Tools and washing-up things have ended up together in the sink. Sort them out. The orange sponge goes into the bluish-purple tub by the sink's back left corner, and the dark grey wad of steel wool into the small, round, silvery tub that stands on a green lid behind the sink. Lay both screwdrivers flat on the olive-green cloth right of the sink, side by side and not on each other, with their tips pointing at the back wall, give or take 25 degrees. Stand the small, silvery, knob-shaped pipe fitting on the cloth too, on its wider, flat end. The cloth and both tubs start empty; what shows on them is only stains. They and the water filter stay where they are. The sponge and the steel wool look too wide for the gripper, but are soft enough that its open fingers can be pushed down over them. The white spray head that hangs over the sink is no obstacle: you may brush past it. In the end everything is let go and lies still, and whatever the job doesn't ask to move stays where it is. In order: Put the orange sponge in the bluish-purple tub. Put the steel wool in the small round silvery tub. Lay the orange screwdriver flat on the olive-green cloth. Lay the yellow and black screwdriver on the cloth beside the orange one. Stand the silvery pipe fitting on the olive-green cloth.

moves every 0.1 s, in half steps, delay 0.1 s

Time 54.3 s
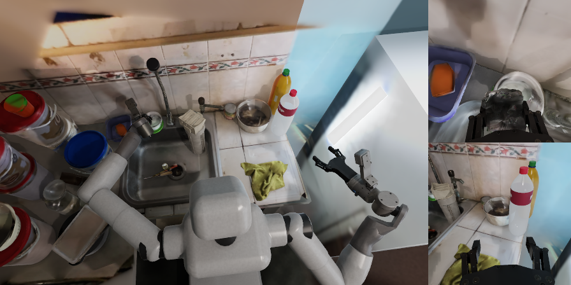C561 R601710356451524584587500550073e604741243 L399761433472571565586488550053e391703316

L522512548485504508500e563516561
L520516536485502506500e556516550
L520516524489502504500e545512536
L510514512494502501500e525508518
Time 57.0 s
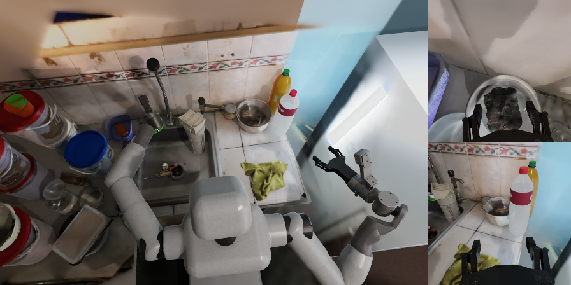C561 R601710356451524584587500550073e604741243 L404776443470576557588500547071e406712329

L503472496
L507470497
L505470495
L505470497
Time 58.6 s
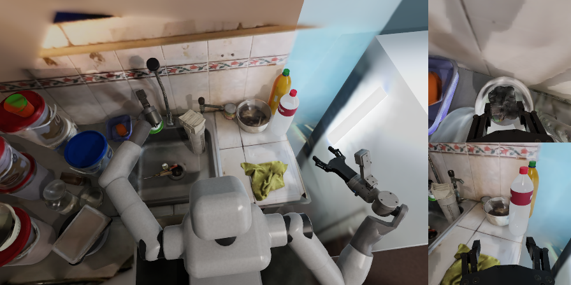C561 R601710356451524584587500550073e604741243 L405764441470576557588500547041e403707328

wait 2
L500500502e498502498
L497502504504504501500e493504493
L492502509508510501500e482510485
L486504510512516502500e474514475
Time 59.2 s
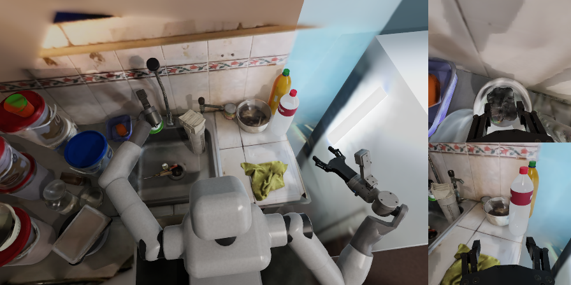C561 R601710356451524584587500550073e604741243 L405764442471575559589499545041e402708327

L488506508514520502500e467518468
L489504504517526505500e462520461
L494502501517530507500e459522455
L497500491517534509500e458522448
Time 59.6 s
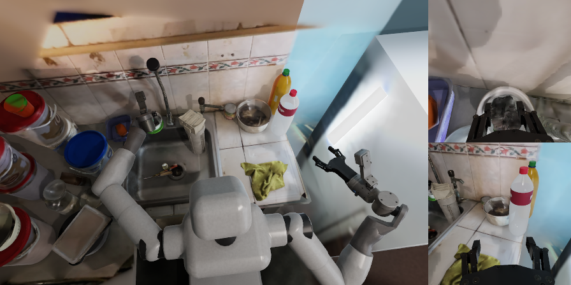C561 R601710356451524584587500550073e604741243 L403764444479566572596499529041e396711320

L505498483517538509500e457520444
L509500469514542513500e456516436
L513502458512544514500e458512434
L519506444507546517500e463510431
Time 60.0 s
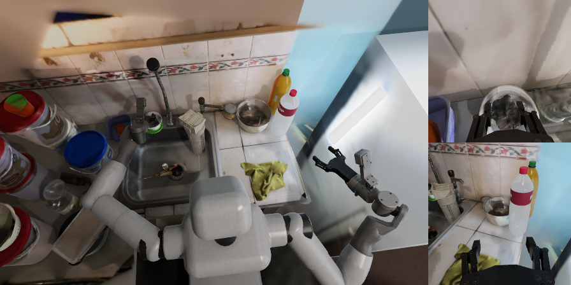C561 R601710356451524584587500550073e604741243 L405763440497556583600506500041e387714309

L522510431503546521500e465506429
L523516421499546520500e469500430
L521522414496546522500e473496433
L517526410494542523500e476492435
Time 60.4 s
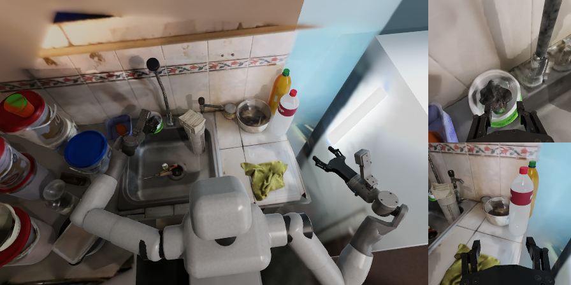C561 R601710356451524584587500550073e604741243 L410765426517555582592521467041e381715296

L515528409490538523500e481490442
L509528412488534522500e486488449
L503526421488528520500e489488456
L501522433489522516500e492488464
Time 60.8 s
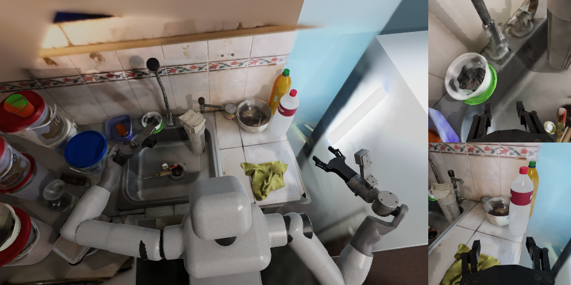C561 R601710356451524584587500550073e604741243 L413771409528565571575532442041e377713284

L500516451492516513500e494490473
L497510471497508508500e497494483
L498504488e499498492
L499502496
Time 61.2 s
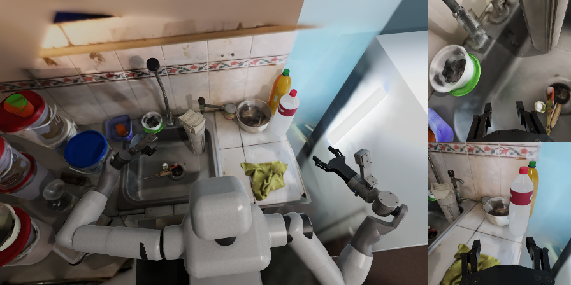C561 R601710356451524584587500550073e604741243 L413774400529570566566535434041e376712280

hold
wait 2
L504514499494502501500e502504511
L519554495483508503500e508518534
L538600492469512505500e518534564
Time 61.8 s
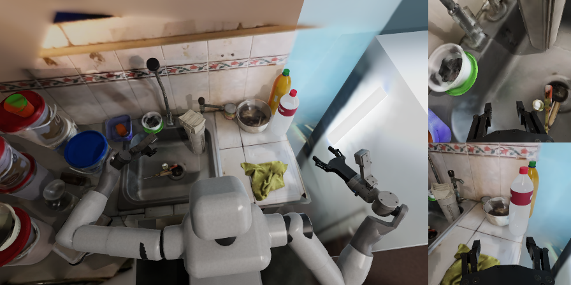C561 R601710356451524584587500550073e604741243 L414777399529572563565533431041e377713282

L554636483456516507500e530542588
L563644474450518510500e544544603
L562632468451518514500e554542602
L556608469457516517500e557534593
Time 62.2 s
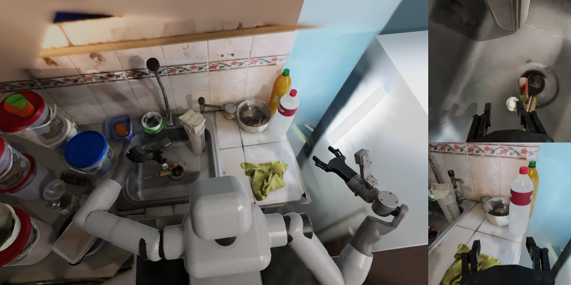C561 R601710356451524584587500550073e604741243 L424803395530589534554513417041e383720298

L543578473465512514500e552524574
L525544486478506510500e535514546
L507516497491502505500e515504519
hold
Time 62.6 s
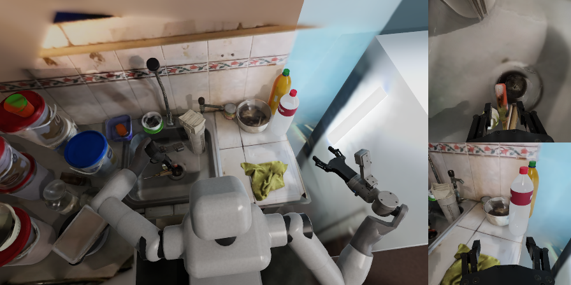C561 R601710356451524584587500550073e604741243 L432817390524596512547499412041e392725311

hold
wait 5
L500512500
L500524502
L500532500
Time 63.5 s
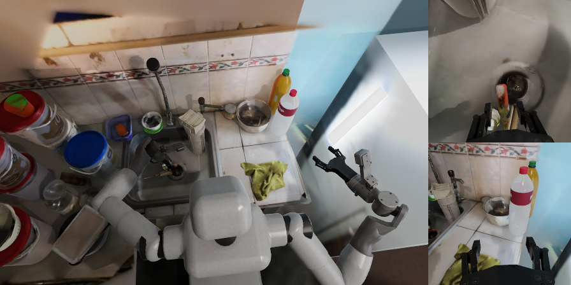C561 R601710356451524584587500550073e604741243 L432818390524596512547499412041e392726311

L500524500
L502524500
L502528500
L502532498
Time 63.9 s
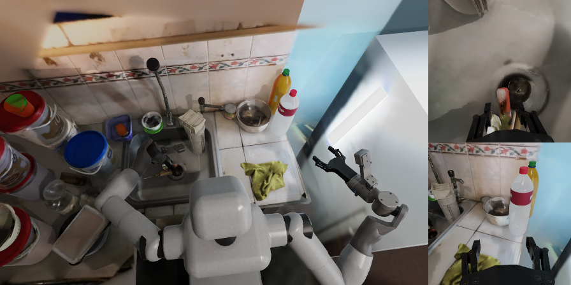C561 R601710356451524584587500550073e604741243 L432822391524596512547499412041e394728313

L502530498
L502520500
L500512500
L498506500
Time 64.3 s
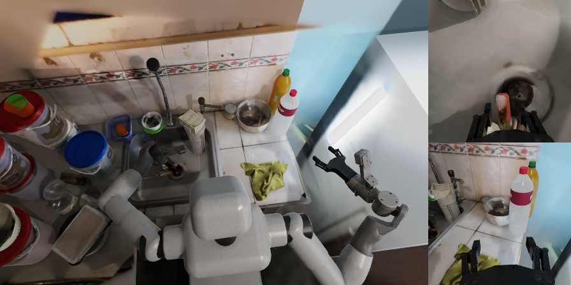C561 R601710356451524584587500550073e604741243 L433827391524597511547499412041e396730313

L498506498502498502460
L500504498502500502460
L502502498500500500473
L500500500500500500480
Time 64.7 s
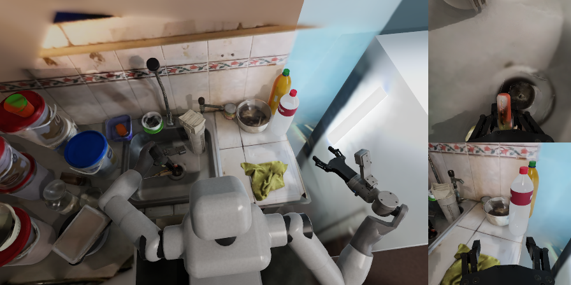C561 R601710356451524584587500550073e604741243 L432828391523597512547500412021e396730313

L500500500500500500480
L500500500500500500480
L498488500
L498476498
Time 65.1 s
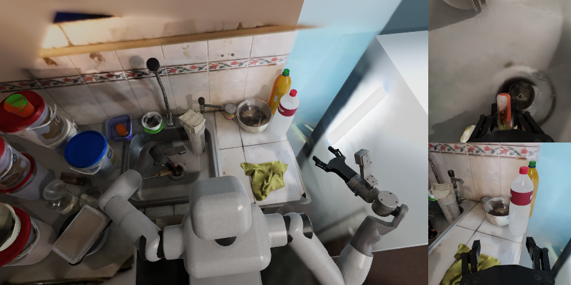C561 R601710356451524584587500550073e604741243 L432828391523597512547500412021e396730313

L498468502
L499474504
L499474504
L498470502
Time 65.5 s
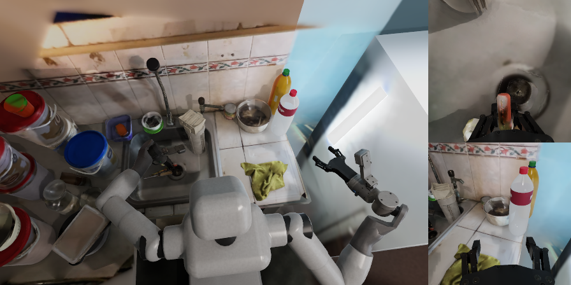C561 R601710356451524584587500550073e604741243 L432823390523597512547500412021e394728312

L498466502
L498474502
L500486502
L500494502
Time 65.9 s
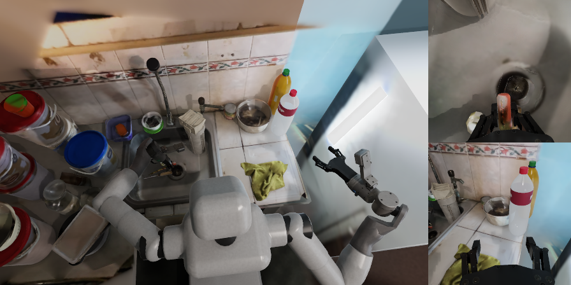C561 R601710356451524584587500550073e604741243 L432818390523597512547500412021e393726312

hold
hold
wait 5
L506498499500502498490e500502498
L527494496505512497490e497508491
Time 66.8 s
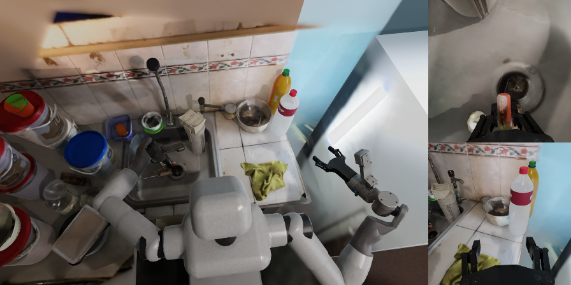C561 R601710356451524584587500550073e604741243 L432818390523597512547500412021e392726311

L552486491513522494490e493518481
L576474482518532491490e489524468
L585458480524538490490e487528459
L591438479532544489490e486528453
